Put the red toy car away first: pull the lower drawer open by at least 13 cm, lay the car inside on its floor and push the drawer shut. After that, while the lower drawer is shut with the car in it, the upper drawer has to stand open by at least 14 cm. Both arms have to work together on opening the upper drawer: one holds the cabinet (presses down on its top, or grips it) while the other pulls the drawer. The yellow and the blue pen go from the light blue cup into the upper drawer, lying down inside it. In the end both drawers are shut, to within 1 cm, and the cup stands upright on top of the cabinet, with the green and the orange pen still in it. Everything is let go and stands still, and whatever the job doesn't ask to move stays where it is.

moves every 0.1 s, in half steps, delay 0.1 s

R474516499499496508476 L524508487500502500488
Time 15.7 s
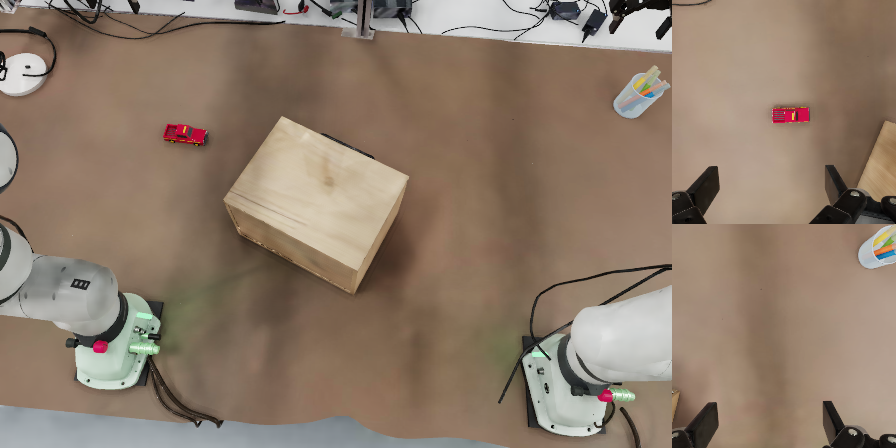C567 R651678424497600493599501486087e642628313 L394684445502600501599499485088e379624325

R450534499500492515476 L546516470500504500488
R407564497498486530480 L587530445500510500491
R377588495496480538490 L620538425502512501500
R359604491496476542500 L638542409503512499500
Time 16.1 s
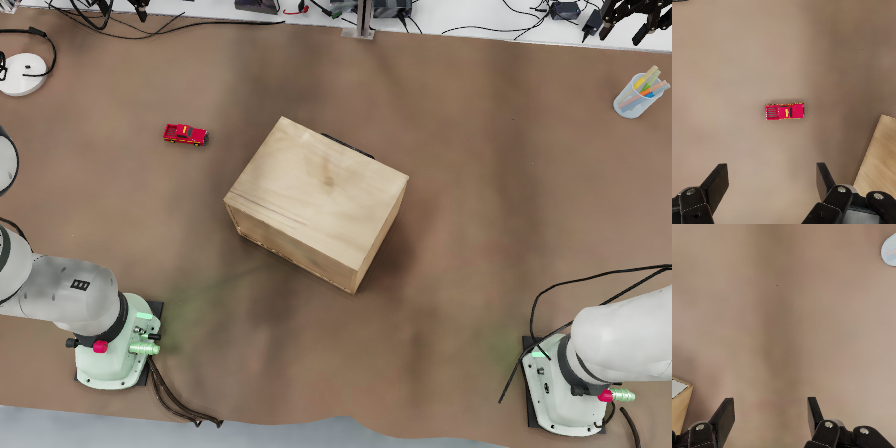C567 R645680424491599492599508488065e642628313 L398687443501600500598499483076e379624325

R354610489497476545500 L644544401504512500500
R352610488498476548500 L638544398504512500500
R353608486498476548500 L636546399504510500500
R354606487498476548500 L635546401503510497500
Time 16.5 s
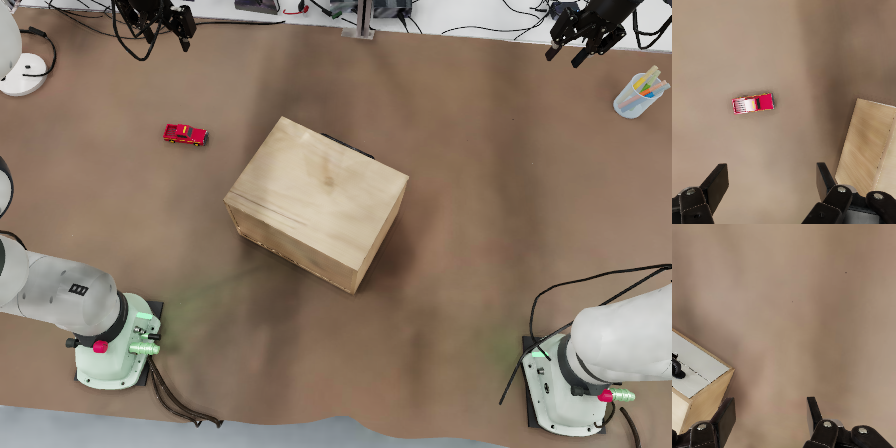C567 R621697424468594486594533500063e641629315 L422694429500600499596500473076e381622317

R354606489498476548500 L634546403503510497500
R354606489500476548500 L636546404503510497500
R353604490500476548500 L635546405503510497500
R354604493500478548500 L637546406503512497500
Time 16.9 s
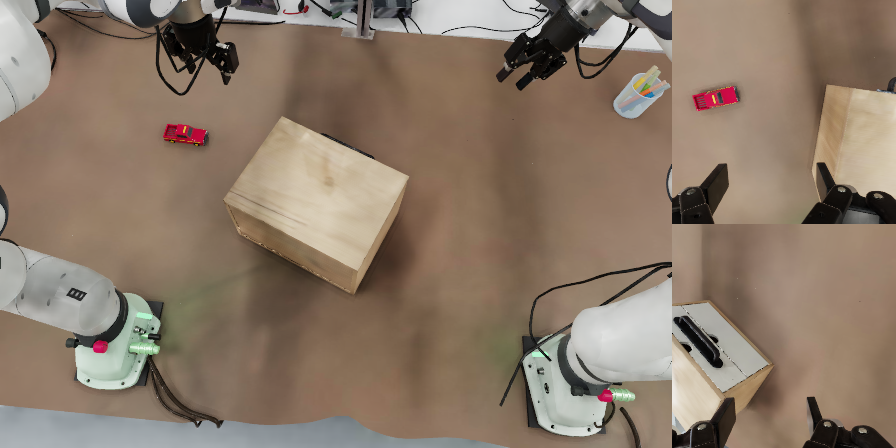C567 R598713422448583479583555510063e640632320 L443702415499600499594501466076e383622312

R353602495498478548500 L636546408503512497500
R355602496498478548500 L629548414502510496500
R354602497498478548500 L622550419502508496500
R352600501500478548500 L611562425500508496500
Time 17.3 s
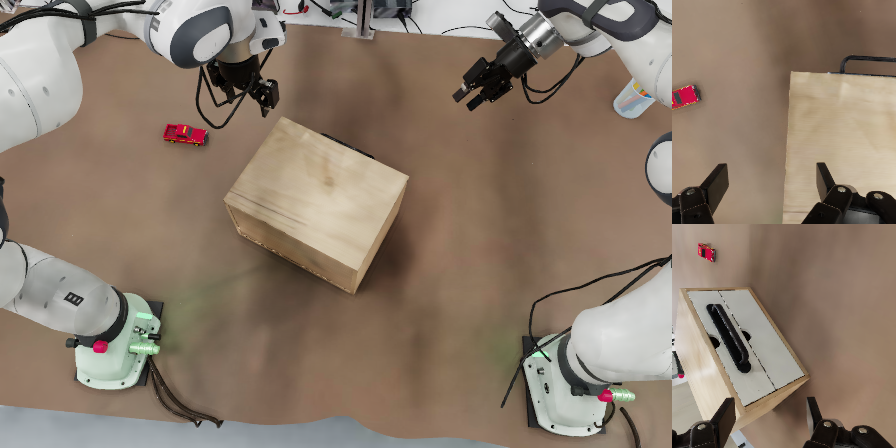C567 R576728420433568470566573518063e638638331 L462709401498600500591501459076e386622311

R352598507500478548500 L602572430500506496500
R354594513500478548500 L583586434500506496500
R356592518500480548500 L566596438
R360590522499480546500 L547590449501502498500
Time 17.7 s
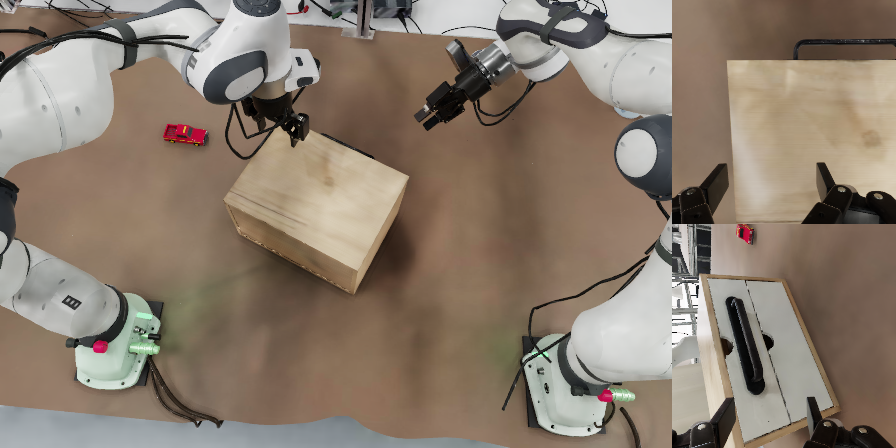C567 R557741417424552461548585522063e636649342 L475717391499600500589501454076e389622312

R364590524499482546500 L535578457
R372584525499482541500 L522548475
R380580527498484539500 L513524491
R399566529499488532500 L508506501
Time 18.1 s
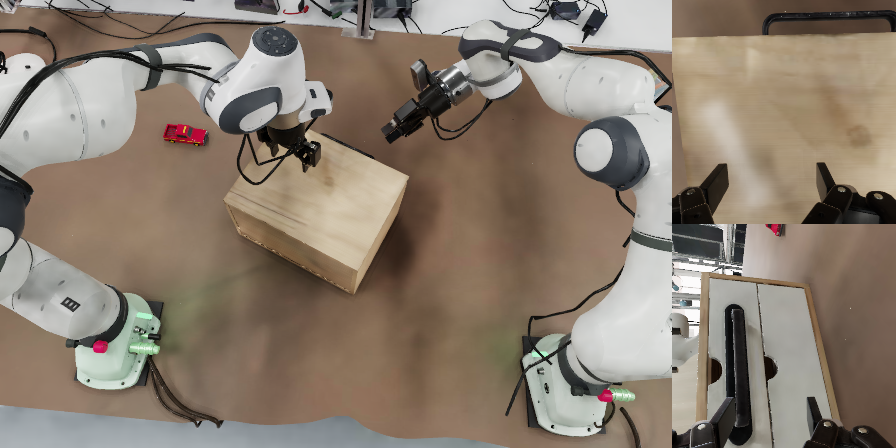C567 R535757417419535452525593525063e631672356 L481731383499600498588500453076e391623315

R416554530498490528500 L506498505
R447530524500492520500 L505498502
R472512523501496513500
R492498518501498507500
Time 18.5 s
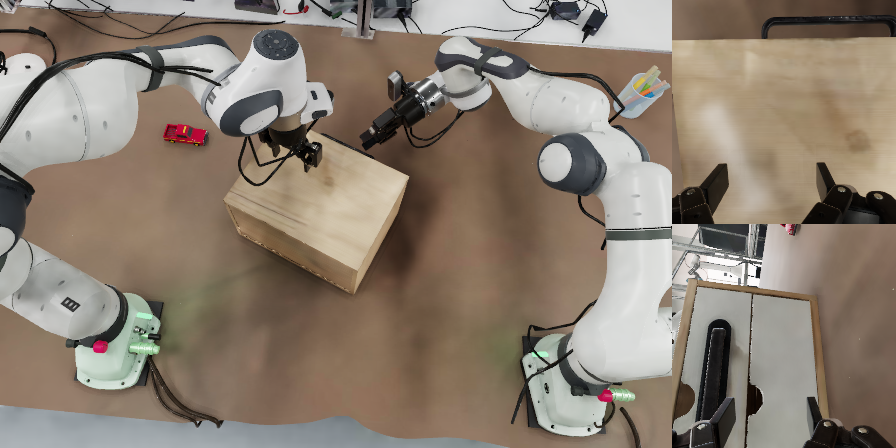C567 R523767419418525448513596524063e625691361 L482731383500600499588500453076e392623315

R501490513
R503488508
R501490503
R500496500
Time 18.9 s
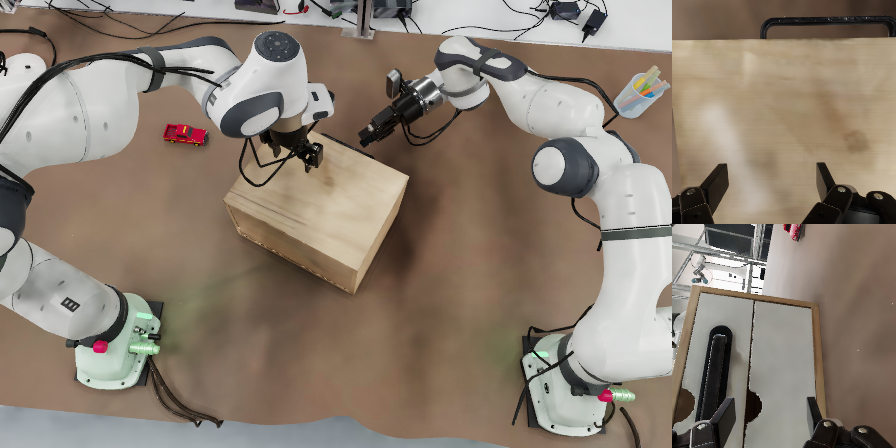C567 R522766421417523448511596525063e624695361 L482731383500600500589500454076e392623315

hold
R499504497
R499504497
hold
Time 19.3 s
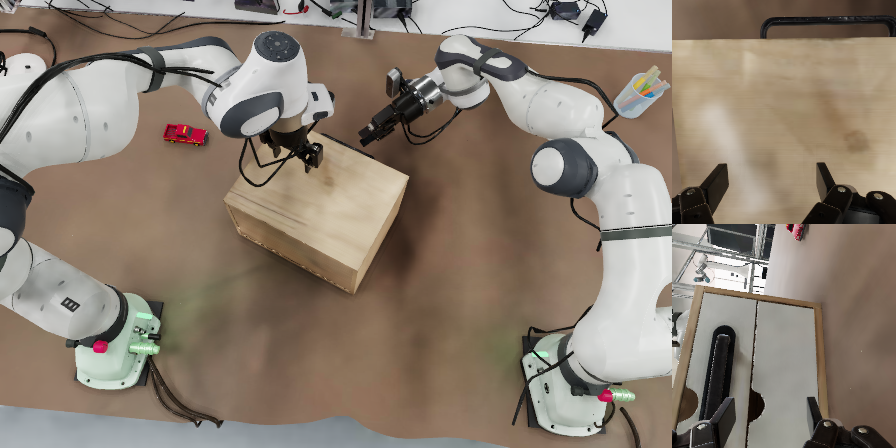C567 R522766421418522448510596525063e624696361 L482731383500600500589500454076e392623315

hold
hold
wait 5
R495506487499496502500 L497516501
R487510475499494502500 L499532502
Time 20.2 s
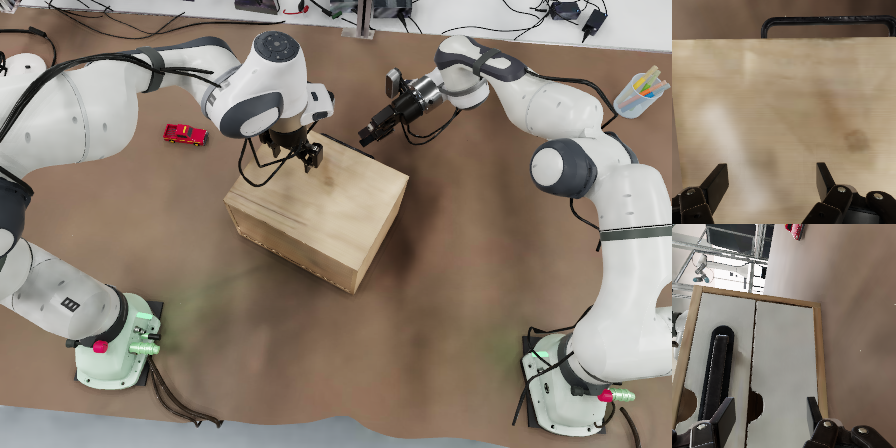C567 R522766421418523448511596525063e624696361 L482731383500600500589500454076e392623314

R475520458498490505500 L499548502
R465528442497486507500 L501556503
R457532434497484512500 L504550502
R458532437497484512500 L505538502
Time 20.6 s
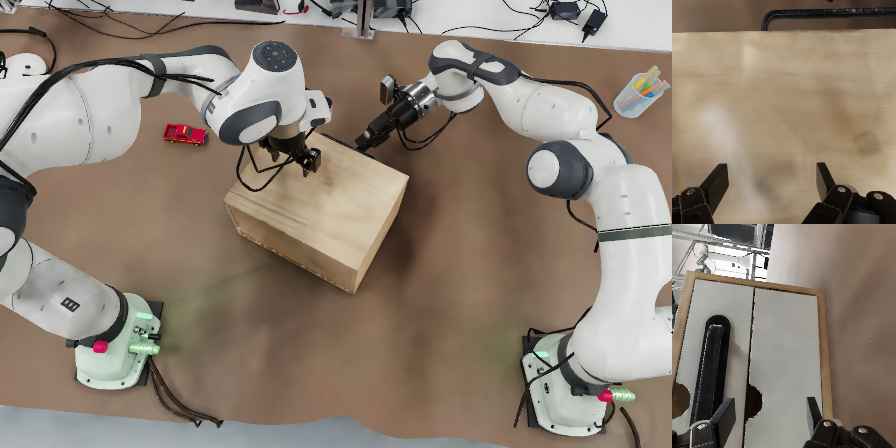C567 R519768415421521443509597523063e622698361 L481736383500600501588501453076e392623315

R468526455500488511500 L507524503
R476518470500492509500 L507518503
R482510481502492510500 L507518503
R483504484503492508500 L507520503
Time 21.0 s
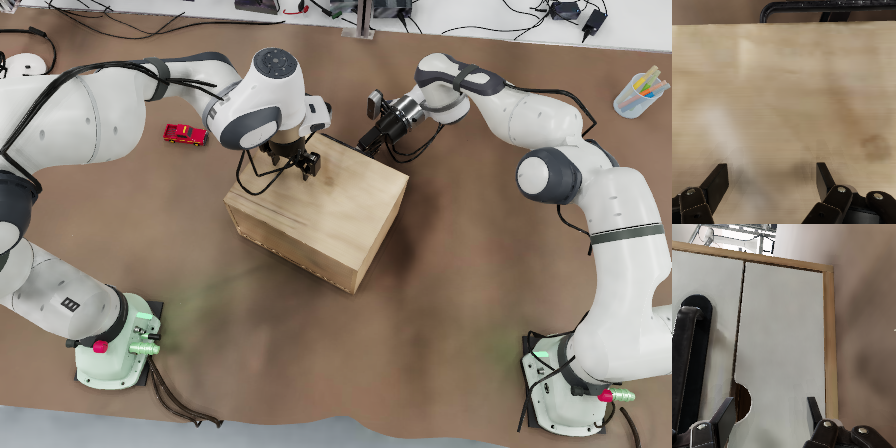C567 R514772406424517437505598521063e618702360 L481739382500600501588501453076e393624316

R483502484503492508500 L507522503
R485504489504494506500 L508518501
R485504489504494506500 L508518501
R484504491502494505500 L508518501
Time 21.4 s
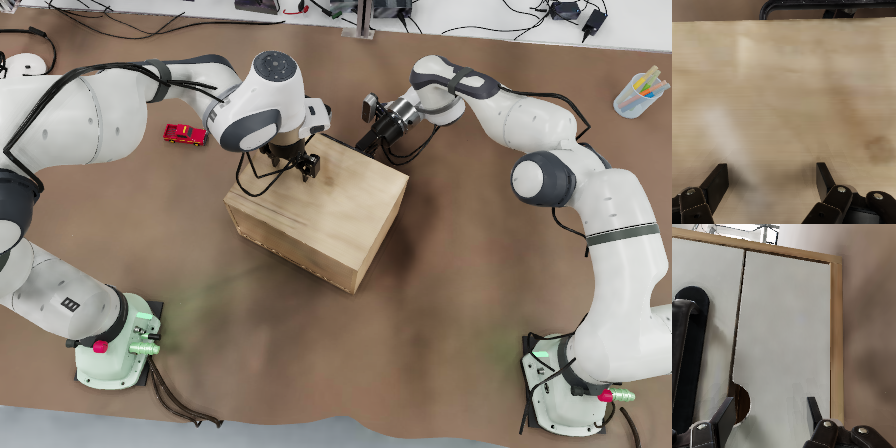C567 R512772404426517434503598521063e617704360 L481741382500600501588501453076e393624317

R486504492502494505500 L507518503
R489504495502496505500 L508518501
R492504499 L508522501
R495502502 L508526501
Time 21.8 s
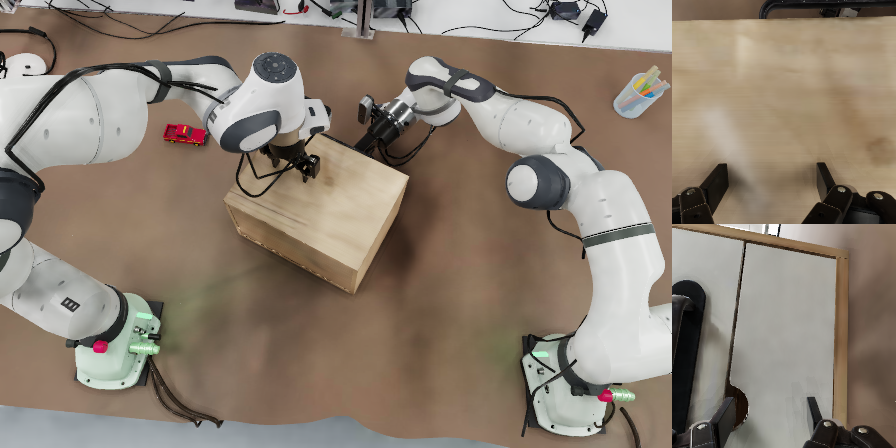C567 R510773402428516432501597522063e615706359 L481741382500600501588501453076e393624317

L506530501
L506530501
L504530500
L504530500
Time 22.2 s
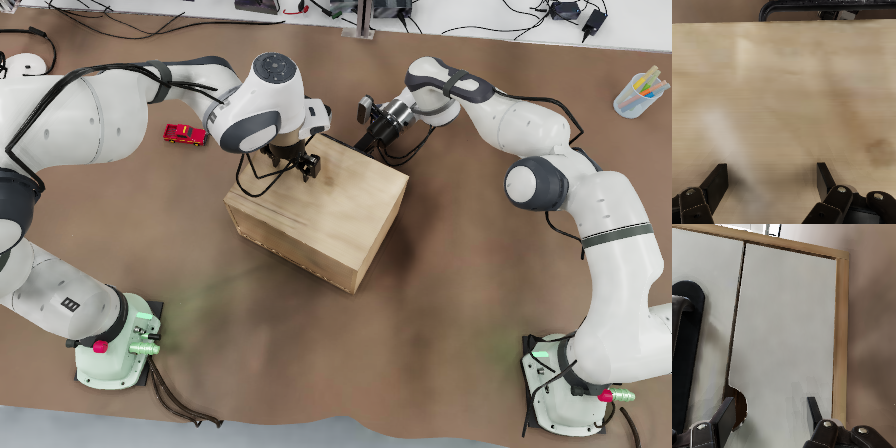C567 R510773402428516432501597523063e615707359 L481741383500600501588500453076e393624317

L505530498
L505530498
L505530498
L505530498
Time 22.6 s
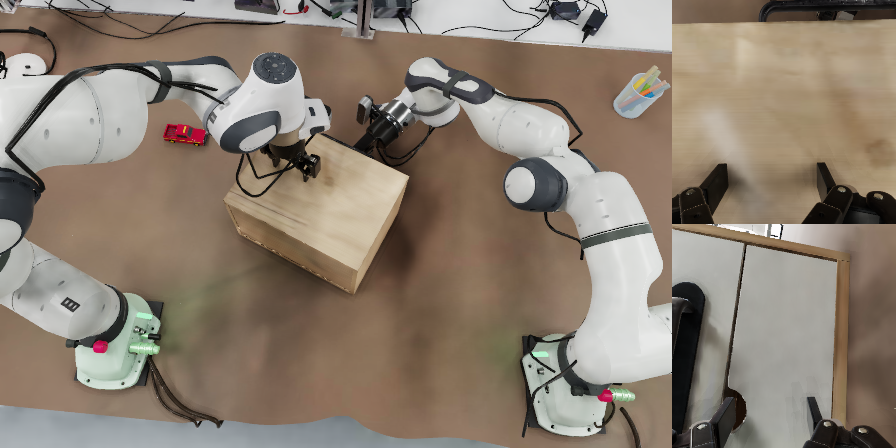C567 R510773402428515432500597522063e614708359 L481741383500600501588500453076e393624317

L505530498
L505530498
R499498493 L505534498
R496500485 L505538498
R492500479 L503540497
R490500474 L503544497
R493502477 L503544497
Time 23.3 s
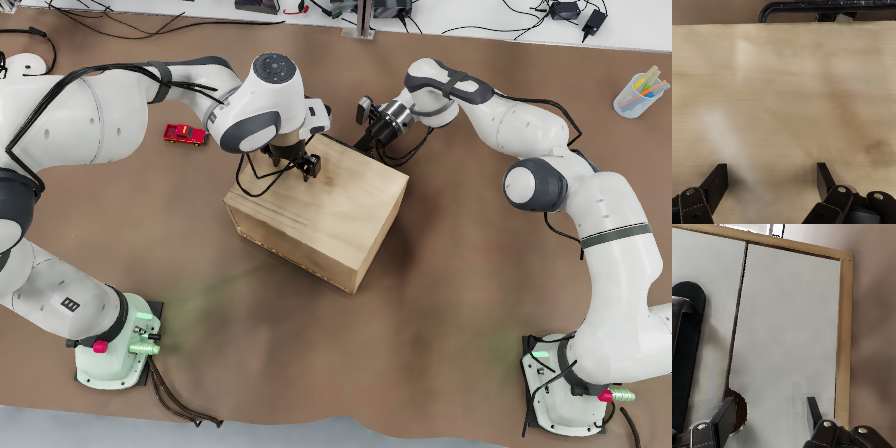C567 R509773401428515432499598522063e614709359 L481741383501600502588500453076e393624317

R493498481 L503544497
R491504481 L502544496
R489512480 L502544496
R492518479 L502544496
R493522477 L502544496
R496528476 L502544496
R497534477 L502544496
R501540474 L502544496
R503544473503502497500 L502544496
R505548474 L502544496
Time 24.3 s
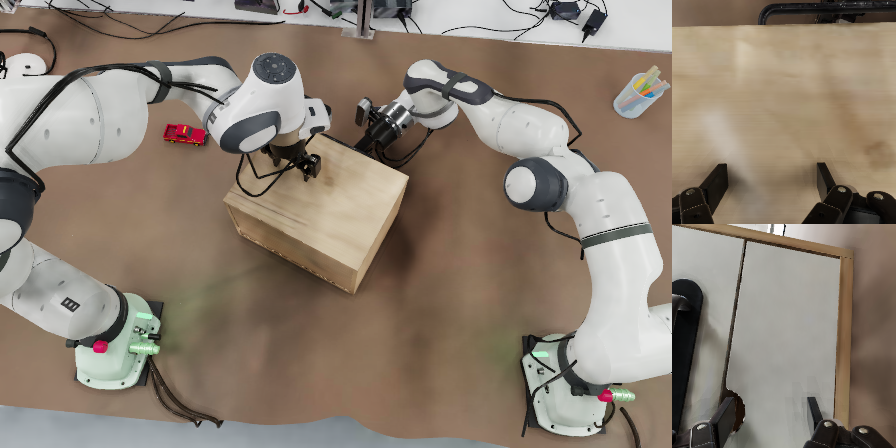C567 R509773401428514432499598522064e615708359 L481741383501600502588500453076e393624317

R510552474504502495500 L502544496
R512558473506500492500 L502544496
R517562473507500490500 L502544496
R517562473507500490500 L502544496
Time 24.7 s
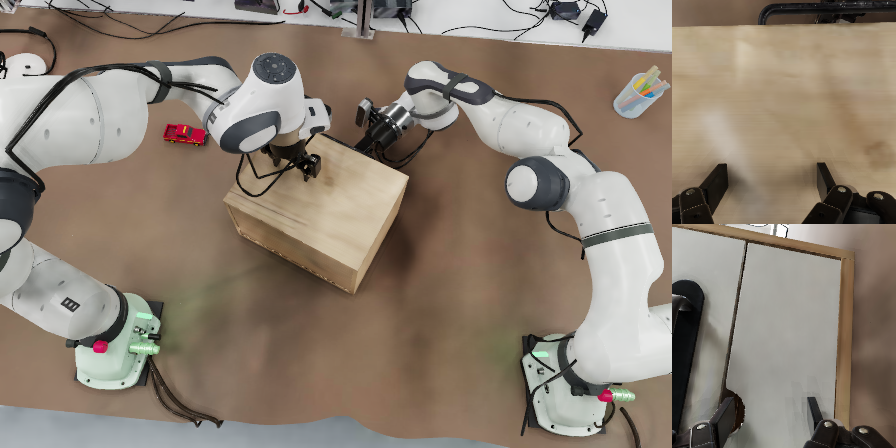C567 R509773401427513433498598521064e615708359 L481741383501600502588500453076e393624317

R517562473507500490500 L502544496
R517562473507500490500 L502544496
R517562473509500491500 L502544496
R517562473509498491500 L502544496
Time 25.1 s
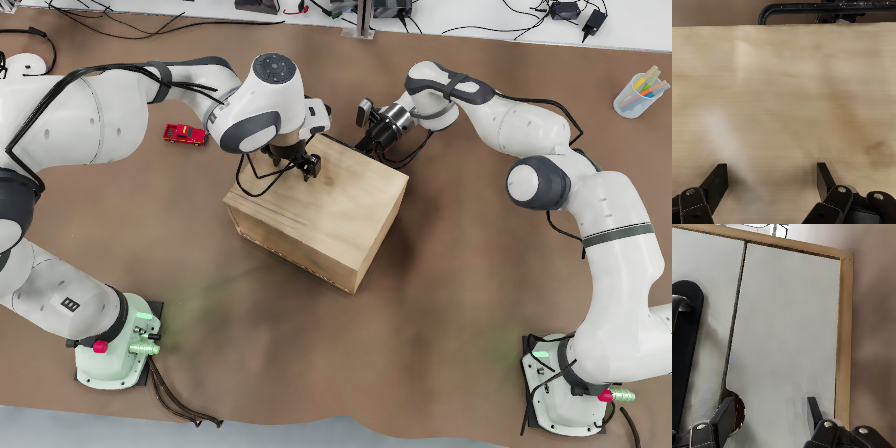C567 R509773401427513433498598521064e615708359 L481741383501600502588500453076e393624317

R517562473509498491500 L502544496
R517562473509498491500 L502544496
R517562473509498491500 L502544496
R521564479509498491500 L502544496
R524568487509498489500 L502544496
R527570495509498489500 L502544496
R532574501509498489500 L502544496
R535576509510500487500 L502544496
R539578516511500485500 L502544496
